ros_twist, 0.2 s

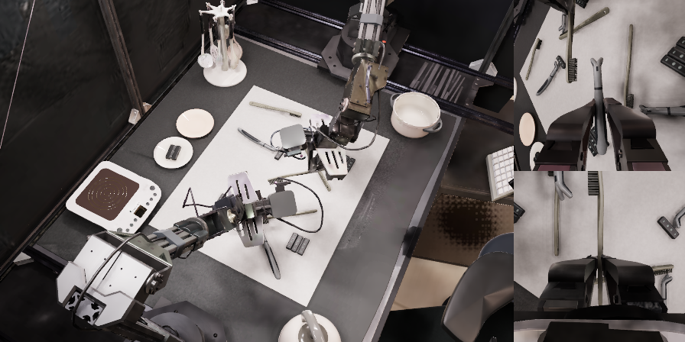R -60 -5 97, 27 12 -96, 65 -75 9, 3. L 7 114 75, 1 -67 -74, -58 60 -55, 8. Camera -244 589 989, 27 -49 -83, -88 -48 0

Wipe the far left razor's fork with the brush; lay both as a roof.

right_twist: {linear: {x: 0.000, y: 0.000, z: 0.000}, angular: {x: 0.00, y: 0.00, z: 0.00}}
right_gripper: {position: 0.000}
left_twist: {linear: {x: -0.070, y: 0.036, z: 0.005}, angular: {x: -0.18, y: -0.03, z: 0.06}}
left_gripper: {position: 0.000}
